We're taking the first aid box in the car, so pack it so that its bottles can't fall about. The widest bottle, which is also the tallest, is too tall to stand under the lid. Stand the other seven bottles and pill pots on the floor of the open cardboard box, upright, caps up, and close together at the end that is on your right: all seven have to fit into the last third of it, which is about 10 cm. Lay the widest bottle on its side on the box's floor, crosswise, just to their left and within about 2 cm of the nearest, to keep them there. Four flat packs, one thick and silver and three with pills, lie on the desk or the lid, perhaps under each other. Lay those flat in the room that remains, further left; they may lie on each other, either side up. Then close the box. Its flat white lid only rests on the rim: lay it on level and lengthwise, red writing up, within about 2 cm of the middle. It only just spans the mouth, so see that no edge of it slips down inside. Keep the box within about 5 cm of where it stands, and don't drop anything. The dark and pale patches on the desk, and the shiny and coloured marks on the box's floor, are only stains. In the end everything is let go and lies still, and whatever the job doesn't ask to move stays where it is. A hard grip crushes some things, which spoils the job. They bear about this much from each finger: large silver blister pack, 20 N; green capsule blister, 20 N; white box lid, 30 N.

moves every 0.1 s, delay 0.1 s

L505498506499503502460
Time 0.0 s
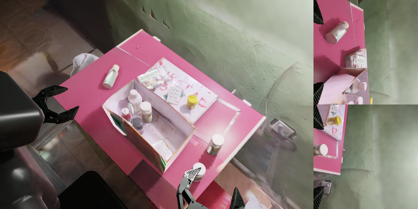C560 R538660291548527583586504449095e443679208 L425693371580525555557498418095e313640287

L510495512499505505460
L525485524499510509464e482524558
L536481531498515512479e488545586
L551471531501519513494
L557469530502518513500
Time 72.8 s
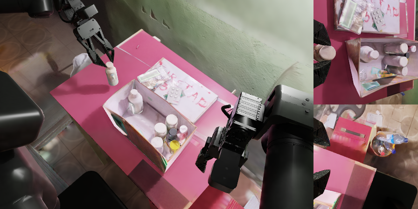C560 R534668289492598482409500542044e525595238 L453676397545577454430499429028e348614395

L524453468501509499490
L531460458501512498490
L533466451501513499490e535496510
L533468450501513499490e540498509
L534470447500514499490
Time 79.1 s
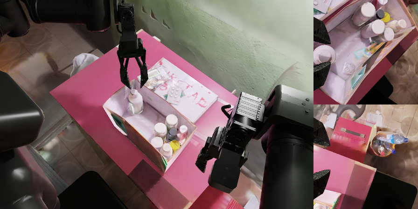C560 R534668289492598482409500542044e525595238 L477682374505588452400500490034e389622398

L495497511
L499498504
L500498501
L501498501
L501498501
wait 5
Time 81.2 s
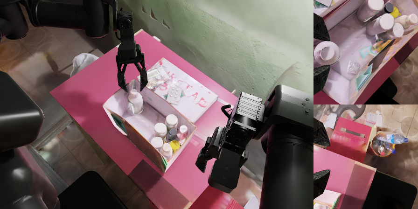C560 R534668289492598482409500542044e525595238 L476690371504588453400500490045e387625398

L499502499
L499502499
hold
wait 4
L500500500500500500460
L500500500500500500460
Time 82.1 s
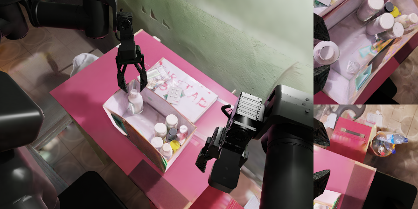C560 R534668289492598482409500542044e525595238 L476690371504588453400500490036e387625398

L500500500500500500465
L500500500500500500474
L500500500500500500474
L500500500500500500474
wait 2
L500491500
L500482500
L501459501
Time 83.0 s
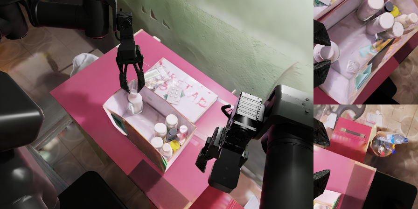C560 R534668289492598482409500542044e525595238 L475689371504588453400499490028e387624398

L502442501
L504432502
L503429501
L491439502
L480450502
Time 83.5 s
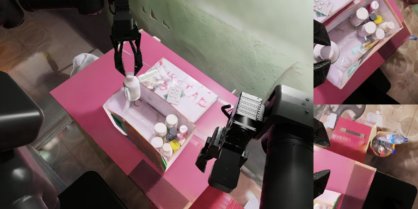C560 R534668289492598482409500542044e525595238 L474658371504588453400499490028e383614399

L460473505
L448489506
L445513507
L450528505e446506495
L455545503e452511492
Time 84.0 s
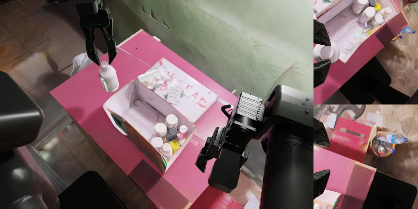C560 R534668289492598482409500542044e525595238 L451657374505588454400500490028e364612398

L459554503
L462556501
L464553501
L474537500
L482525499
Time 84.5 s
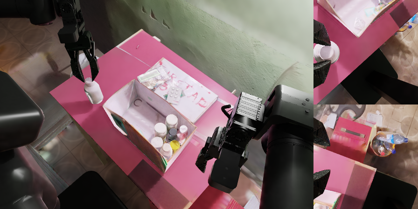C560 R534668289492598482409500542044e525595238 L433682376504588454401500490028e346617394

L492511499
L497503500
hold
hold
L501503500
L501507500
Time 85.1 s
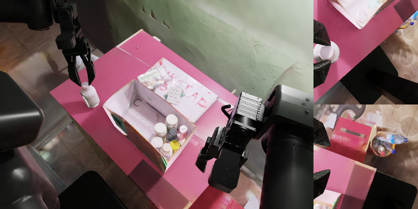C560 R534668289492598482409500542044e525595238 L431685376504588453401500490028e344618393

L500512500
L500515500
L500512500
L500508499
L500503500
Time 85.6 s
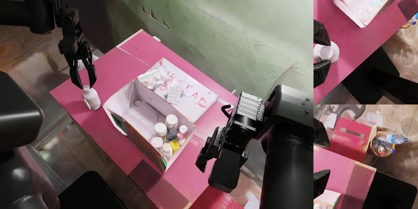C560 R534668289492598482409500542044e525595238 L431691376504588454401500490028e344619393

L500501500
hold
hold
L501500500500500500514
L501500499500500500507
hold
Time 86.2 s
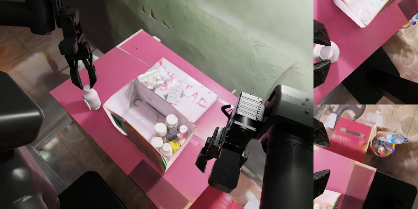C560 R534668289492598482409500542044e525595238 L431691376504588453400500490034e344620393

hold
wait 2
L498494504
L496488508499500499500
L489477518494497497500
L481470526491494496500
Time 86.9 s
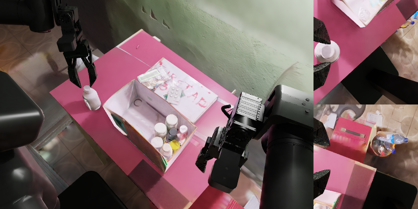C560 R534668289492598482409500542044e525595238 L429686378506586449400501490034e342619393

L473472534487491495500
L469476535483490493500
L471497531480487492500
L476515524478486493500
L484534512477487494500
